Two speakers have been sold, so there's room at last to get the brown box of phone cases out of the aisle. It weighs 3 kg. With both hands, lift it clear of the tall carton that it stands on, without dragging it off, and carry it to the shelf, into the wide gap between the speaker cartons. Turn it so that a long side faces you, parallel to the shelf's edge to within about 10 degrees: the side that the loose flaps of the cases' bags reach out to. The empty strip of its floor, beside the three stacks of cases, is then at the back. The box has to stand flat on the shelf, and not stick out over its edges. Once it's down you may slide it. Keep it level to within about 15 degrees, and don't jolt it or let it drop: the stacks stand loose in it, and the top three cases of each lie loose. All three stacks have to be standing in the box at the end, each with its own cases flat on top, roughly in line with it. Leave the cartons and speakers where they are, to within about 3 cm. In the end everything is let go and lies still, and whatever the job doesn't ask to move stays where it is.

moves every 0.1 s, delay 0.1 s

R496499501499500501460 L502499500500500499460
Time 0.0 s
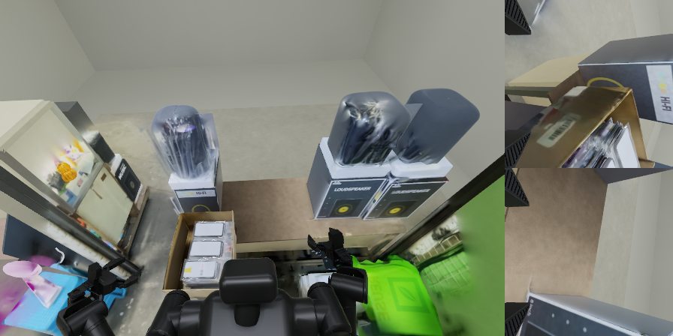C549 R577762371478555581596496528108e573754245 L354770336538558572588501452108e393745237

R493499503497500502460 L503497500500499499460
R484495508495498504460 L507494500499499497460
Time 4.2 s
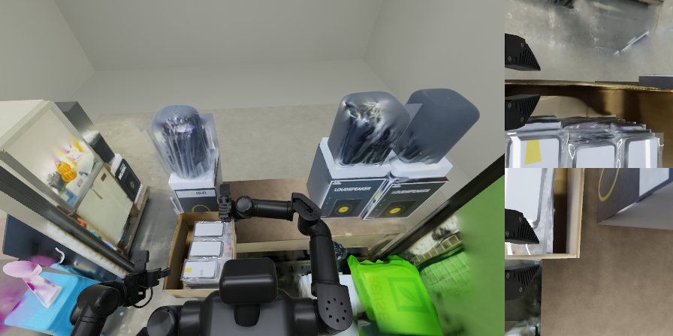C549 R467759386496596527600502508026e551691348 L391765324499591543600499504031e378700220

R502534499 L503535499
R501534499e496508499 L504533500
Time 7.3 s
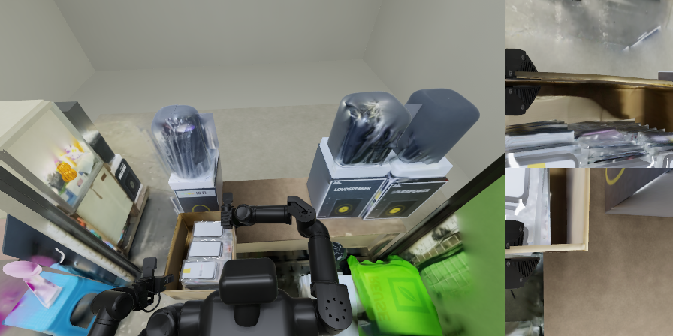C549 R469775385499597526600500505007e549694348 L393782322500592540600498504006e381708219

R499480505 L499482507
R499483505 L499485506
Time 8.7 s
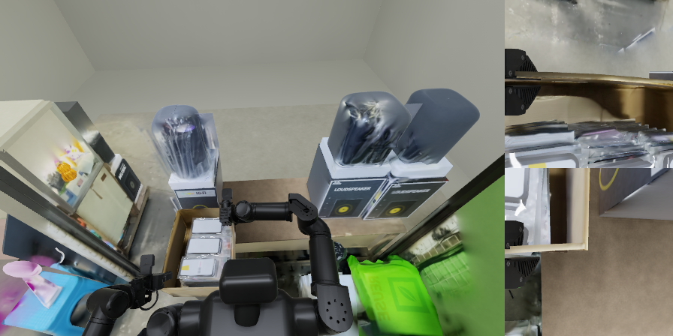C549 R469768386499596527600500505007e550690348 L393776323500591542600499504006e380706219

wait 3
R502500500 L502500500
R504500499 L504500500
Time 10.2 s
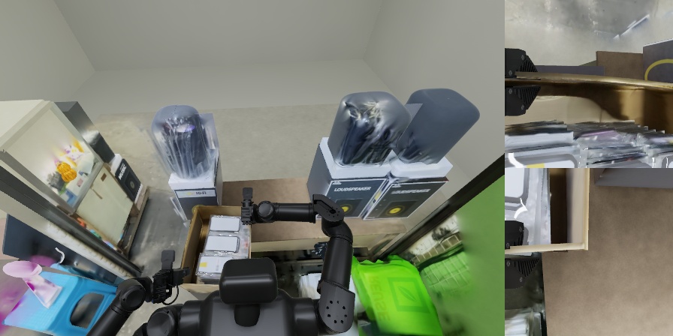C549 R493768387499596528600501499007e572689345 L413775328501590543600499500007e373705229

R546501496500505500494e536493484 L537502512500507500494e481501548
R546501496500506500494e534493482 L536502514500508500494e483498555
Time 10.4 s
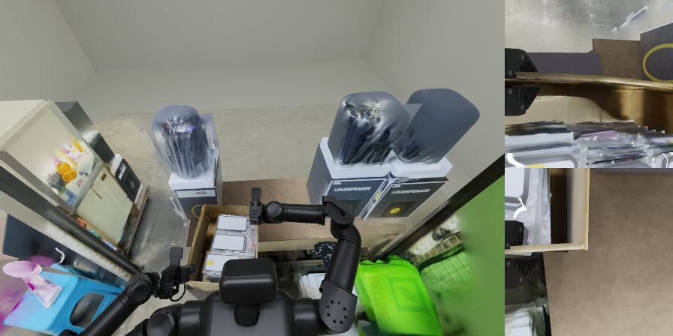C549 R505768387501596528600501495007e582688342 L423775332503591542600499495007e367704240

R546501496500507499494 L535501517499509500494
R545502496499508500494 L533501520499509500494
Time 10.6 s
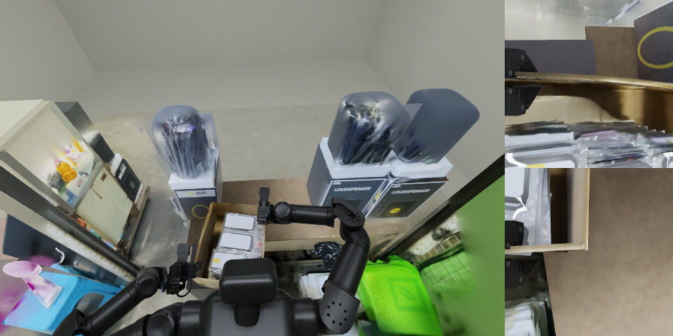C549 R514768387502596528599501490007e589687338 L430775336505591542600499490007e363703252

R543502496499508500494 L530502523500509500494
R542501496500509500494 L528501526500510501494
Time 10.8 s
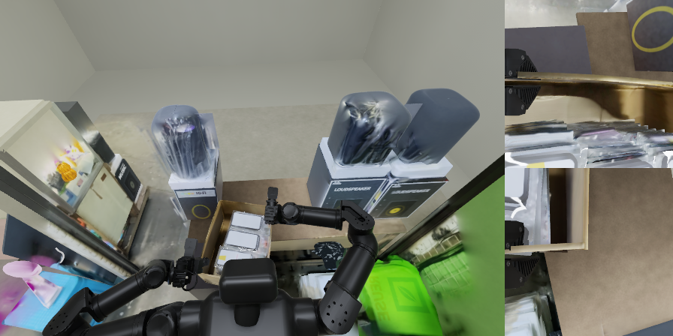C549 R524768386504596527599500484007e595687334 L437775341508591541599498484007e360700266

R539501497500509500494 L526501528500510501494
R536501498500509500494 L524501530501510501494
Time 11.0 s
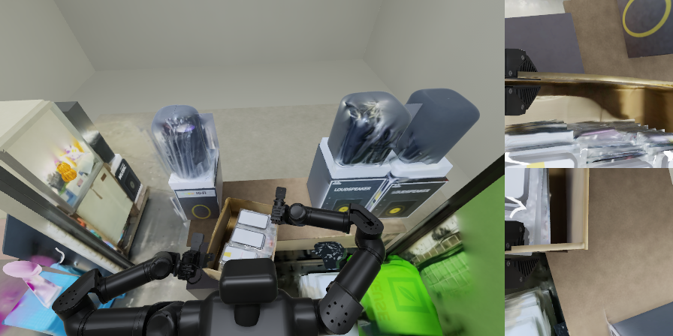C549 R532768386506596527597500477007e601687330 L443775346511591540597498477006e361696279

R533501498500510500494 L521500532501510500494
R531501497500510501494 L519500534501511500494
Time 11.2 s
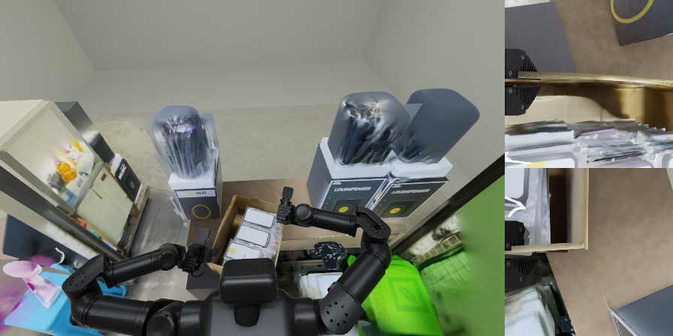C549 R540768386508596527595500470006e605687327 L448776352514591540595498470006e363692290

R529501498500510501494 L518499536500511501495
R527501499500510500494 L517499536500510501494
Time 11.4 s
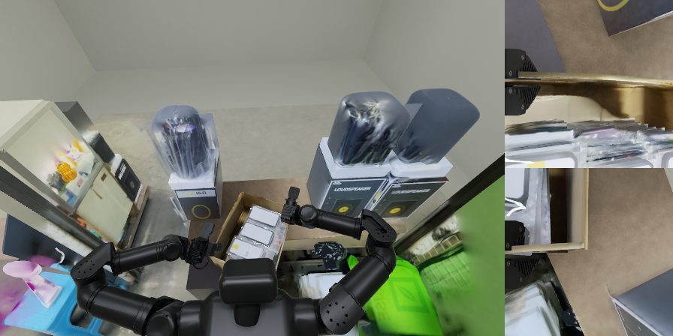C549 R546768386510596526593500463007e608687323 L452776359517591538593498462006e366688299

R524501499500510500494 L516499536501510501494
R522501499500510501494 L515500536501510501494
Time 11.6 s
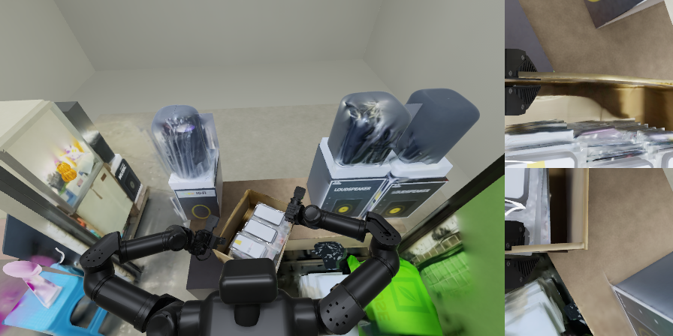C549 R552768386512596525590500456007e610688321 L456776367520591537590498455006e370685307

R520502499500510501494 L515500537500510501494
R518502499500510500494 L513501537500510501495
